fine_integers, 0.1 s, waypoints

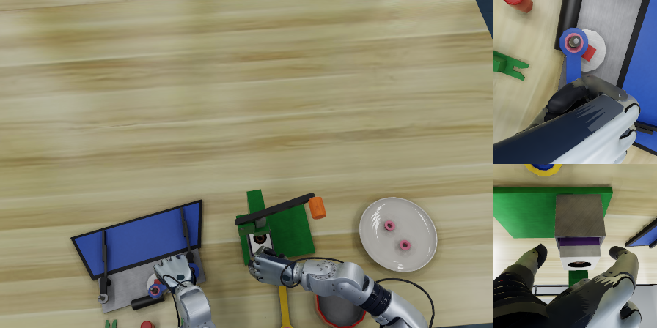R 271 8 106, 66 10 -74, -13 99 2, 58, tips 17 60 138, 18 132 135, -1 78 86, -15 79 84, -29 84 78. L 252 213 66, 2 12 -99, 89 45 7, 28, tips -6 79 133, -8 120 132, 4 82 83, 18 84 81, 32 88 73. Camera 71 45 1030, 43 0 -90, -5 -100 -2
27094,835,10644,-1518,24002,864,5772,1724,5985,13845,1781,13202,13478,-61,7792,8571,-1504,7939,8399,-2937,8390,7775,25161,21286,6590,-16155,-26335,-1671,2789,-559,7862,13283,-829,11988,13233,378,8171,8333,1795,8367,8082,3190,8810,7338

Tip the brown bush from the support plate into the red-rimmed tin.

27940,1228,10770,-1378,23183,950,6223,1716,6009,13844,1772,13175,13483,-60,7792,8570,-1504,7939,8399,-2937,8390,7775,25199,21307,6643,-16046,-26373,-1706,3206,-532,7956,13248,-805,11890,13215,379,8172,8333,1795,8367,8081,3190,8810,7338
